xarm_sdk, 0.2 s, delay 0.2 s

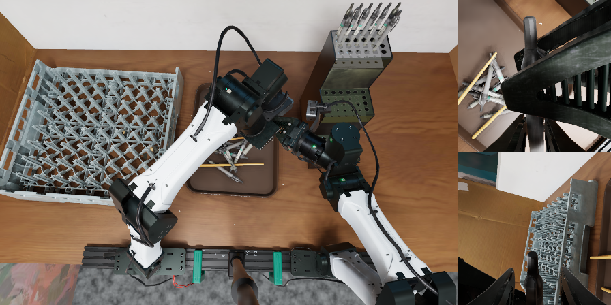R 329 -73 270, 60 79 -15, 14 -29 -95, 30. L 302 -48 264, 14 -28 -95, -73 -68 9, 13. Camera 24 19 906, 34 1 -94, 2 -100 -1
right.set_servo_cartesian([328.9, -73.1, 270.2, -99.2, -16.6, -34.4])
right.set_gripper_position(271)
left.set_servo_cartesian([301.7, -47.7, 264.0, 174.4, -17.8, -45.2])
left.set_gripper_position(114)

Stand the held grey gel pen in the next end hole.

right.set_servo_cartesian([328.9, -73.0, 271.0, -99.1, -17.0, -34.3])
right.set_gripper_position(0)
left.set_servo_cartesian([301.7, -47.7, 264.0, 174.5, -17.7, -45.2])
left.set_gripper_position(228)
